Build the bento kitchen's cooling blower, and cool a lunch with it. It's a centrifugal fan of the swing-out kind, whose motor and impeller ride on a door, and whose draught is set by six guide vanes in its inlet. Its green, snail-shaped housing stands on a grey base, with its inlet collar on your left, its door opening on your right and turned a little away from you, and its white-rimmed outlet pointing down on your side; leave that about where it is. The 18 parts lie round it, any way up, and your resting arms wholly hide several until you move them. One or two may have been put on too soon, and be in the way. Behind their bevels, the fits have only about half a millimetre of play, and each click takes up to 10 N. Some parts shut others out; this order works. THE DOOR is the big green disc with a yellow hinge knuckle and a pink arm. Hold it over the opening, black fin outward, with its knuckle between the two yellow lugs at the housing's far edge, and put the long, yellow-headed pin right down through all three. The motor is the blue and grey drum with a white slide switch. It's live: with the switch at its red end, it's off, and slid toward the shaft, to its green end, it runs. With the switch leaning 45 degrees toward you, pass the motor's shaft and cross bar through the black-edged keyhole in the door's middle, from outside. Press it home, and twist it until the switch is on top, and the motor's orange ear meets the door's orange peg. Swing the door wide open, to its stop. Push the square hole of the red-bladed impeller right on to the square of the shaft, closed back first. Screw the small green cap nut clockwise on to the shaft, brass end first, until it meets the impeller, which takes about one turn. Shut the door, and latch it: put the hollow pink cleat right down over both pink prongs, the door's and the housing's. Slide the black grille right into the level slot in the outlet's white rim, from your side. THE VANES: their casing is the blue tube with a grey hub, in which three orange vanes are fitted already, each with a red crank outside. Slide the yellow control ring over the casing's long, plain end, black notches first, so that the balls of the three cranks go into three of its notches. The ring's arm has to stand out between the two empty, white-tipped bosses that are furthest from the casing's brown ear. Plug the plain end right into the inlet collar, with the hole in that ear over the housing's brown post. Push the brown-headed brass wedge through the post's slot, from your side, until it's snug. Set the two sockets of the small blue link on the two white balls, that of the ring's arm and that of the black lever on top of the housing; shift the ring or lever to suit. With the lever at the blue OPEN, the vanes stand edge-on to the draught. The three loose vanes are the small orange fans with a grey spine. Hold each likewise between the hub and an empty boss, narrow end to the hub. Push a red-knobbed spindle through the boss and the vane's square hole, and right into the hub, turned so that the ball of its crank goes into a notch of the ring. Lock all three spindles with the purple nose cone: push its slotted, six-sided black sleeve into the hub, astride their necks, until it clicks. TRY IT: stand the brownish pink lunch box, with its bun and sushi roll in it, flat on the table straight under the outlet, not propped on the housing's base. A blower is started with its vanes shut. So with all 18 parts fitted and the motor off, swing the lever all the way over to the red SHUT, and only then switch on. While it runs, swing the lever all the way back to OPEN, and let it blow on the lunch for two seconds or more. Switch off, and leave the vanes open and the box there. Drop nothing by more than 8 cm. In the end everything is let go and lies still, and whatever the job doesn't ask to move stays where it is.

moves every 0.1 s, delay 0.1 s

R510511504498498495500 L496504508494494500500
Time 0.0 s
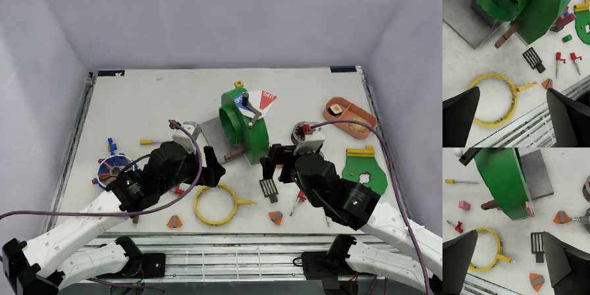C559 R533678356468537587593529522083 L488686352555551566583460461083

R519522508496496489500 L492508516489487501500
R519522508496496489500 L493507514489488501500
R523524504495496489500 L492499518491487499500
R525525499494495489500 L492495519492486498500
R535530498493496489500 L489490522493484497500
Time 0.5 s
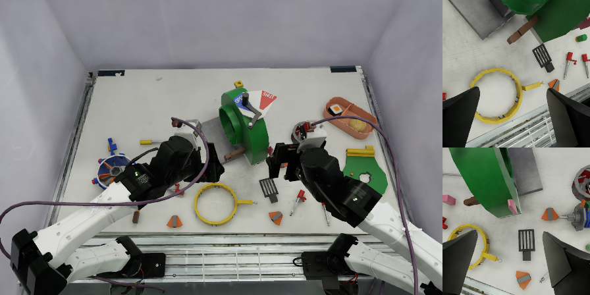C559 R539684359471543585595522522083 L487692356547562563588460474083

R529525497494496490500 L493488520495486497500
R527526493493495491493 L492492520494486498500
R526526490493493492493 L490495520493485499500
R533532490491495492495 L487495524492482499500
R525526490493495494500 L489493520495486499500
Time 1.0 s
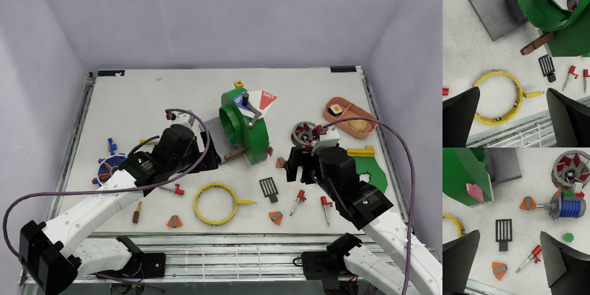C559 R552692358475550583597516520077 L484693362538568563590457492083

R521526489493493495491 L488494519494485499493
R521528488494492497491 L487495521493484499492
R527530488493493497493 L486495524493482499494
R529532488494493498492 L483498527492480500495
R526531489496490498492 L480500526491479500500
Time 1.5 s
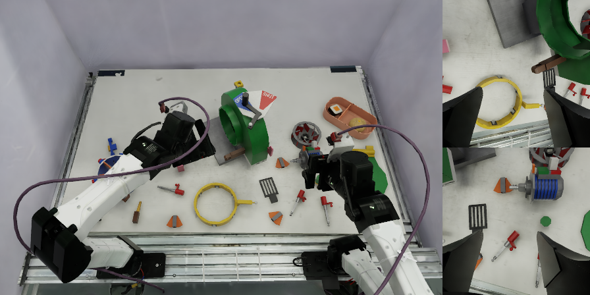C559 R565702356479557579598513517067 L480695369527575561590458512075

R519526491497490499494 L482498522492481500500
R519524492499490500492 L480498523492480500495
R520521494502489500492 L478499522491479500495
R519520495502491500494 L480498520493481500500
R522519495504492500492 L478500520493480501494
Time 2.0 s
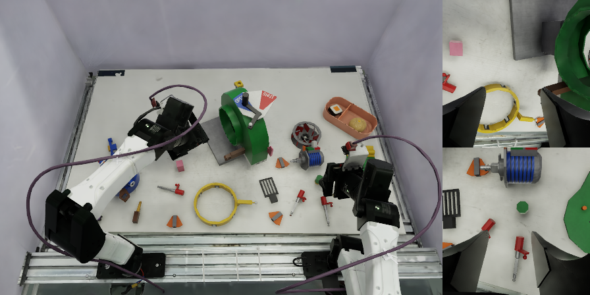C559 R578712353479561577598513516054 L474698377515582555585460536068

R523516497506491500493 L477502519492479501495
R521513498507493500495 L479499518493481501500
R526511497509495498492 L476501519493480502495
R526509496512495497492 L474502517492479502495
R526506496513496496494 L476501516493481502500
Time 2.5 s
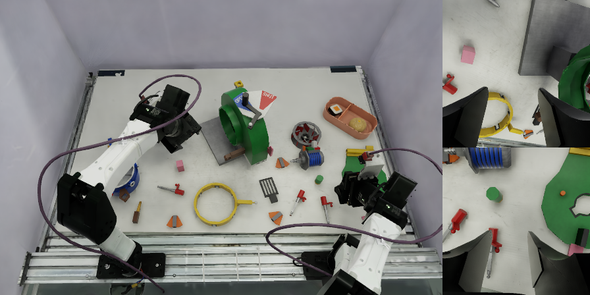C559 R590720350481559578598513514042 L468700384504588548575466556060

R529506493513499495494 L474502516493480502500
R528505492514499493494 L473503514493481502500
R531504490514502493500 L473503513493481503500
R533506489513505492500 L471503514493480503492
R532506489512506491500 L471505513493480503492
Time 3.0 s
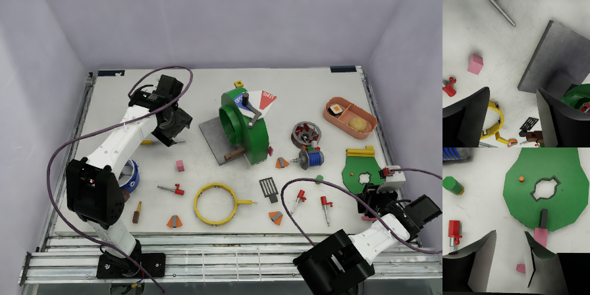C559 R606724345493552585600506504034 L461704390495592539561472574057

R532506489511507491500 L471505512493480503494
R521509499508505494500 L466508512492478504495
R510513508506503498500 L462509513491475504495
R501509511505500500500 L457513513490473505491
R501503509504500500500 L453515512489472505494
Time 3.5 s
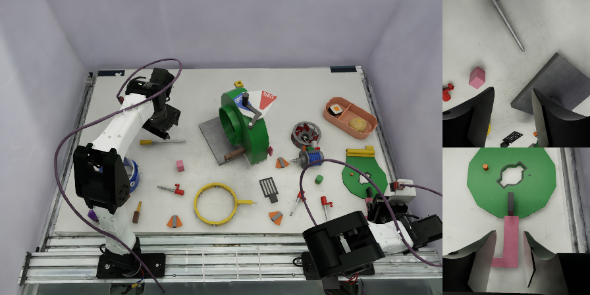C559 R615730342505546589600500494034 L451708396486595528542480588046

R504498505 L453518509489472505500
R501498503 L453518506489472506500
R498500501 L464512502491479505500
R497501500501500503500 L467512501493482505500
R496502500 L470512500494485505500
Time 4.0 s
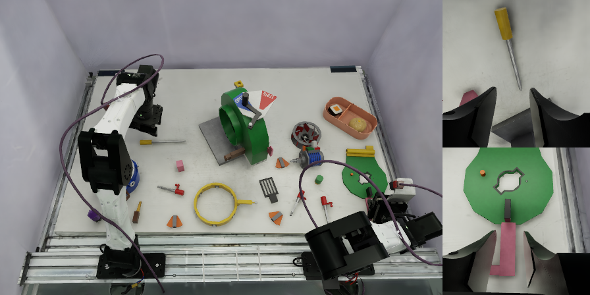C559 R616729344507544590600498493034 L437717402478597512514491599041

R496501500 L470512501494485505500
R496501501 L471512501495487505500
R498499501 L475511499495490505500
R498499501 L480509496496493505500
R498499501 L484507496497495504500
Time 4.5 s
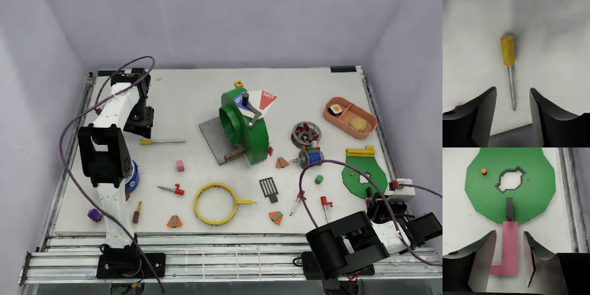C559 R616730344506544590600500493034 L429723404476597504501496600041

R499499501 L486508496497496504500
L486509495496496504500
L486512494495496504500
L485514492495497504500
L486513492495497504500
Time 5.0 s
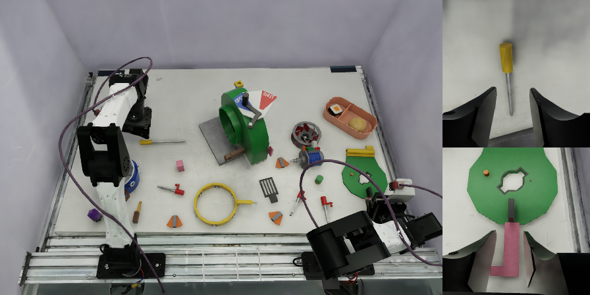C559 R615730344505543590600501494034 L427725404476597503498496600041

L487510492496497504500
L489506494496498504500
L490505494496498504500
L490504493496498504500
L490504493496498504500
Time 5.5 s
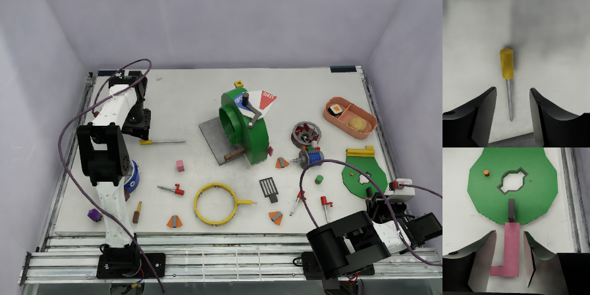C559 R615730344505543590600501494034 L426727404476597502497497600041

L490503493496498504500
L491503493496498503500
L494502493497499502500
L497500495
L500498497
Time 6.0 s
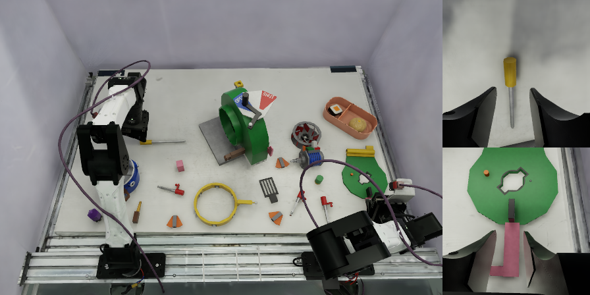C559 R615730344505543590600501494034 L424728403473596500496499600041

L501498497
L501498498
L501498499
L501498500
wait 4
L501498500
L501498501
L501498501
L501497501
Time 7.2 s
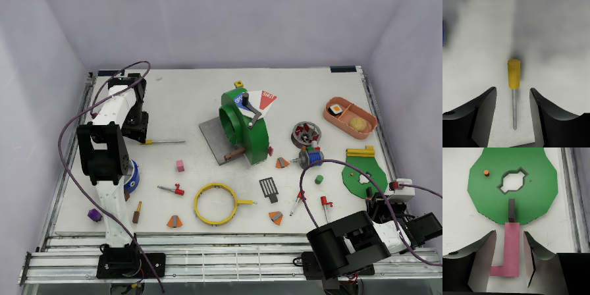C559 R615730344505543590600501494034 L424728402472596498496501600041

L501498501
L501498501
L501498501
L501497502
L501497502
L501498502
L501499501
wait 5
R502500502 L499507503
R504500505500501499500 L497512504502500500500
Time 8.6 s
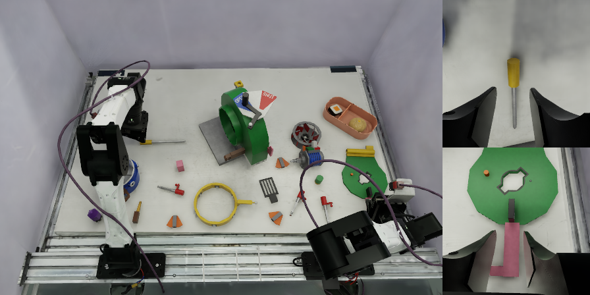C559 R615730344505543590600501494034 L424728402472596499496500600041

R504501507 L495518504
R505501508 L494522502
R504503507 L492520503
R503505506499503500500 L491520503501500499500
R502507506499503501500 L491519500500500499500
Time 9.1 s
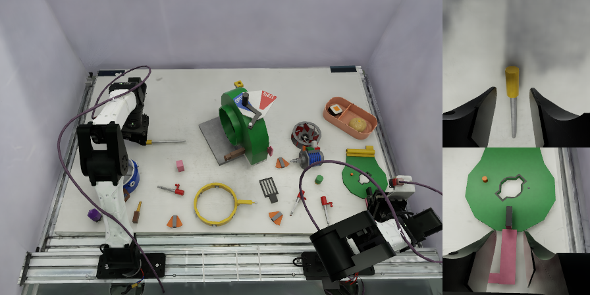C559 R616729347505542591600499496034 L423733402473596500495499600041

R501508505499503501500 L493517499499500499500
R502508505499503501500 L495513499
R502508505499504501500 L497509500
R502507506499504500500 L498507500
R502507506499504500500 L498507499
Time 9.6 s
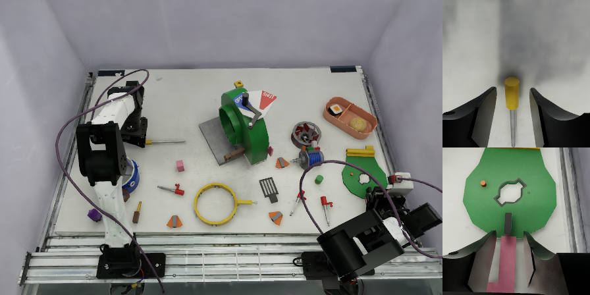C559 R616731349504542590600499496034 L421736402473596501495498600041

R502507506499503500500 L498507498
R503506505500503500500 L498507498
R503506505500503500500 L498507498
R503506505500504500500 L499507498
R501506506499503501500 L500506498
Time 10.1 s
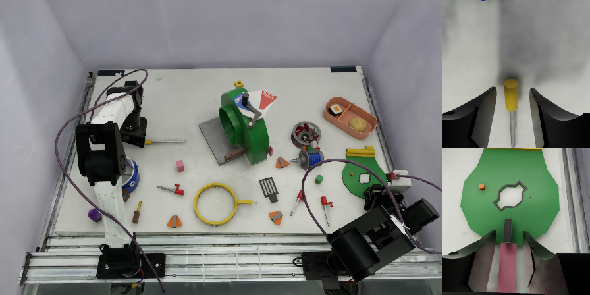C559 R616732352504543590600500496034 L420736402473596501495498600041

R499507505 L501506499
R500506503 L501505499
R501504501500503500500 L501502499
R501503499500503500500
R501503499
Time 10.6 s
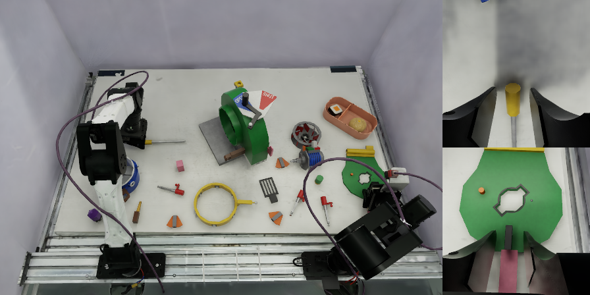C559 R616733354503543590600501496034 L420738402473596499495500600041

R500504498
R499504498
R499503498
hold
hold
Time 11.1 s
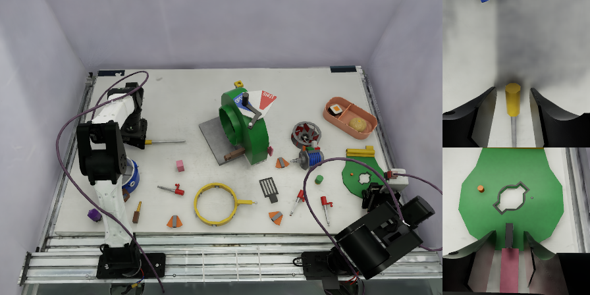C559 R616735353505544590600501494034 L420738402473596499495500600041

hold
hold
hold
R500499500500500500466 L500499501500499500460
R500500500500500500466 L500499501500499500460
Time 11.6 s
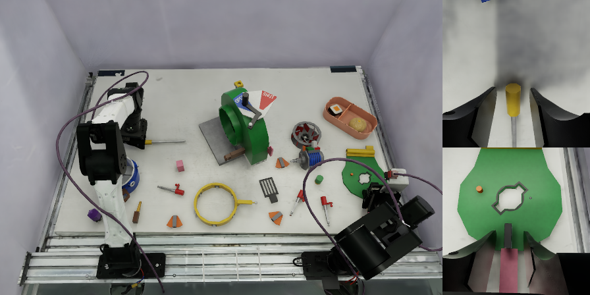C559 R616734353505544590600501493028 L420738402473596499495500600034

R499502499499500501479 L500499500500500500473
R498503499499500502493 L500499499499500500485
R497499498498500502493 L500493498499500500485
R496494497498500503493 L500488497499500500485
R498487499499500501493 L500482499
R502480501500499500493 L500477503501500500490
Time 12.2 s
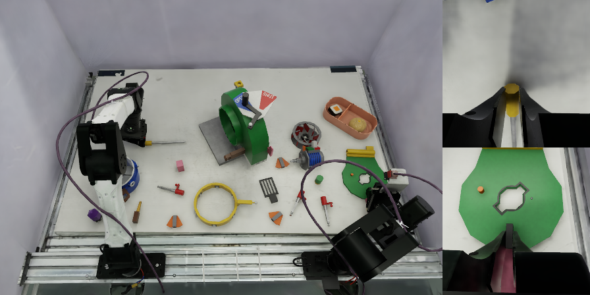C559 R615734353506544589600502493008 L420738400474596497495502600016

R504481504 L499478507
R507483506 L499482507503500501490
R507486506502499498493 L500486504
R506488505502499497493 L500488504
R507487506503499497493 L499488505
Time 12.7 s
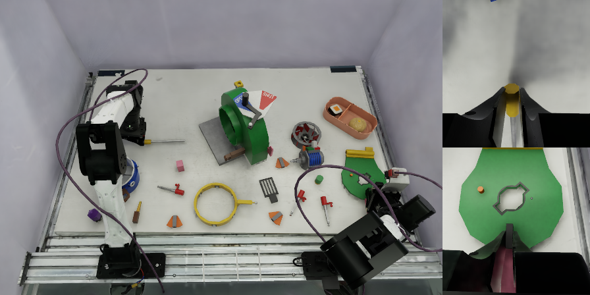C559 R614732352505546588600504492008 L420736401474596496495502600016

R507486506503498497493 L498488505503499500490
R507487506503498497493 L498489505503499500490
R505489505503498497493 L499492503
R501495503502498499493 L500493502
R497499502 L500494502
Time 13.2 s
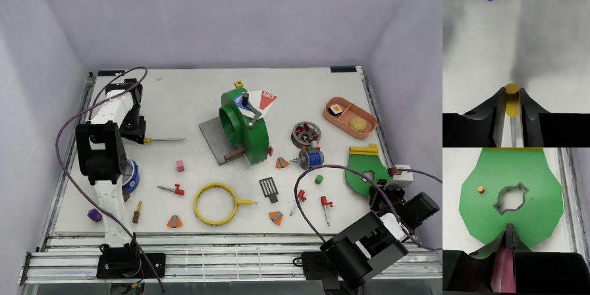C559 R617729353506545589600501492008 L420734401473596497495501600016

R498499501 L500496502
R498499501
hold
hold
hold
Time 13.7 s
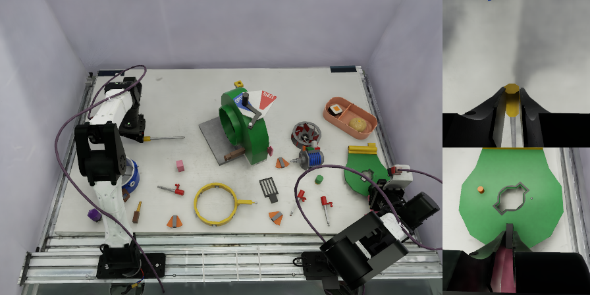C559 R616729354505544590600502494008 L420732402473596499495500600016

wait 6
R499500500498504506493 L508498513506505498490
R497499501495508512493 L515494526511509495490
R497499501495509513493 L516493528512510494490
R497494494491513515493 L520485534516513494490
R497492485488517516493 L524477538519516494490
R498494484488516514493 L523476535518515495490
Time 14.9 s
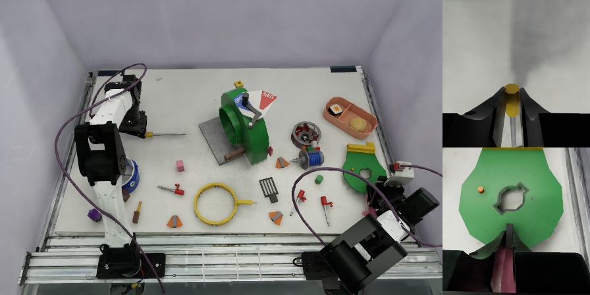C559 R614727354504547588599510490008 L423732407478597508500492600016

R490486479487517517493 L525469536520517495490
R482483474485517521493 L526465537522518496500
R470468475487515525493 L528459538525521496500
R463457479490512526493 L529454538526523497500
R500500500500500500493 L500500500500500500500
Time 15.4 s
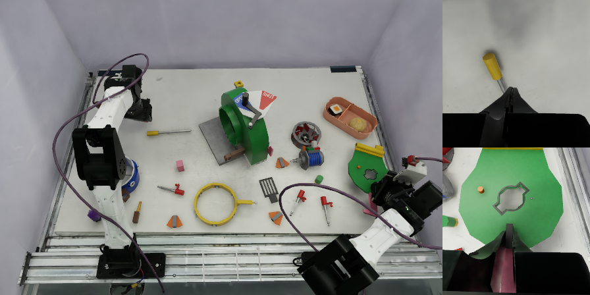C559 R612714350510555583594522475008 L429721418486594532515470594000

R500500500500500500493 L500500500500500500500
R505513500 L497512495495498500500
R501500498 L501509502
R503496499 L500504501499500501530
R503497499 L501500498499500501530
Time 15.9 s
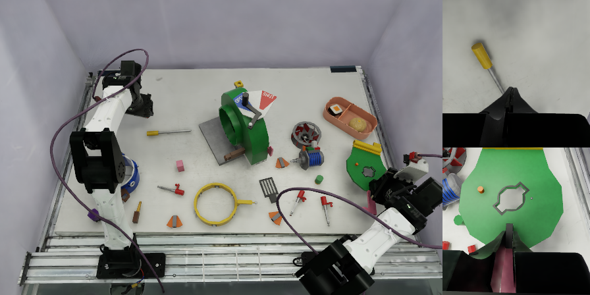C559 R610712350508555583594524476008 L431716418487593536518467593002

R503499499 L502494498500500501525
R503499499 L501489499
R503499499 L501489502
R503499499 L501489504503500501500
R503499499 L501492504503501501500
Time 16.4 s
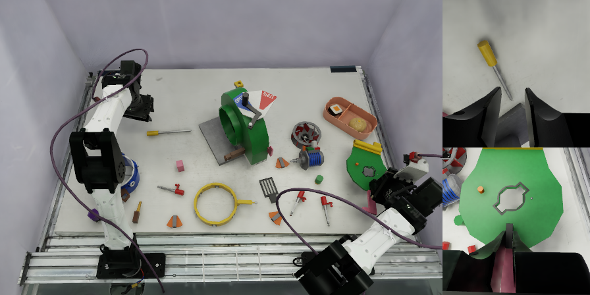C559 R610712350508555583594524476008 L431716416487593533517469594030

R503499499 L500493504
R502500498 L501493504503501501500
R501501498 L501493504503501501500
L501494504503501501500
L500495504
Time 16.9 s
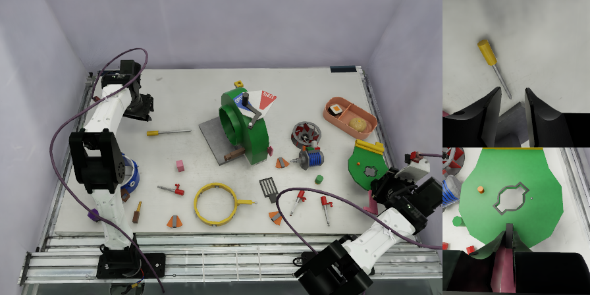C559 R610711350509555583594523475008 L431715416487593534517469593030

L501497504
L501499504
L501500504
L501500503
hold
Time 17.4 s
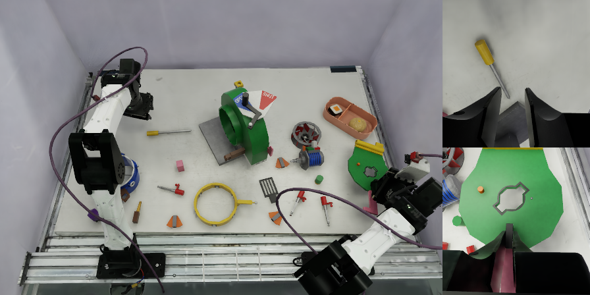C559 R610711350509555583594523474008 L431714417487593535517467593030

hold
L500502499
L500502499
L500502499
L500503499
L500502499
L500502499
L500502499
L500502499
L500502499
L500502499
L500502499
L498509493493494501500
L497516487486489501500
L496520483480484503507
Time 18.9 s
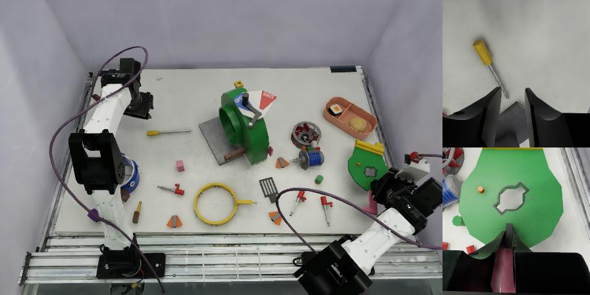C559 R610711350509555583594523474008 L431713417486592535517467593030

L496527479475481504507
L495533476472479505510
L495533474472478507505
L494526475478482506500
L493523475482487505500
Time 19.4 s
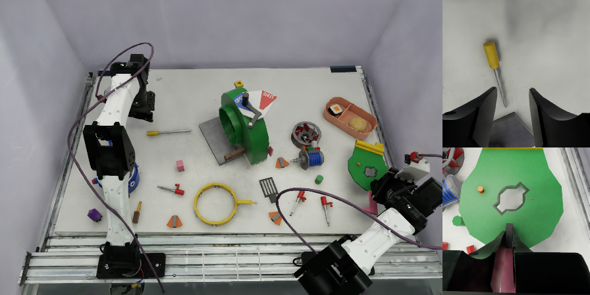C559 R610711350509555583594523474008 L431719418478597514500486599040

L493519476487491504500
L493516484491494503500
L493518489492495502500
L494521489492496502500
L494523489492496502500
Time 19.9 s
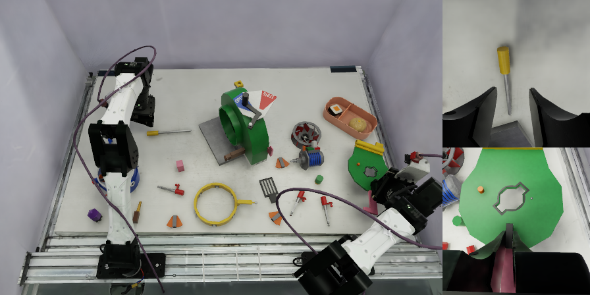C559 R610711350509555583594523474008 L430722415475597505494493600040

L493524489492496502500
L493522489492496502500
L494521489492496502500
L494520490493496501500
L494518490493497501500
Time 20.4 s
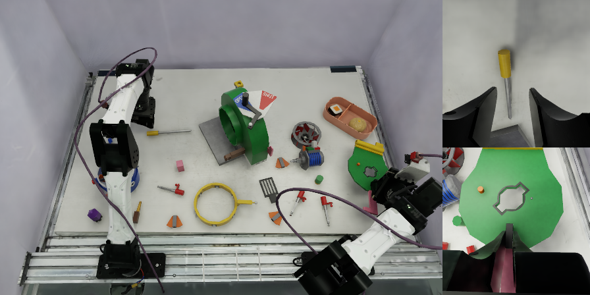C559 R610711350509555583594523474008 L430724414474597504493495600040

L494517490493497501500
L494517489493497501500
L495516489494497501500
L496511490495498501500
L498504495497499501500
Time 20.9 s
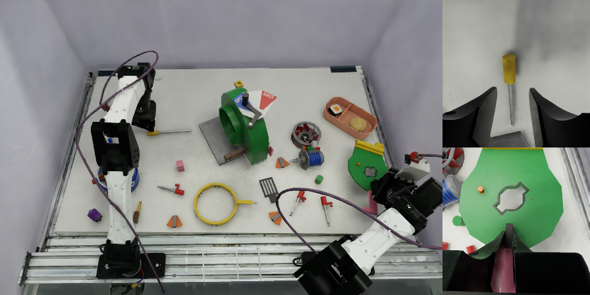C559 R610711350509555583594523474008 L430728413474597499492499600040

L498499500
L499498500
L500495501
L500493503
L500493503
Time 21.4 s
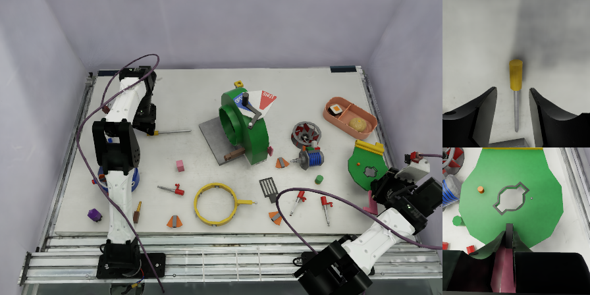C559 R610711350509555583594523474008 L429730411473596496491502600040

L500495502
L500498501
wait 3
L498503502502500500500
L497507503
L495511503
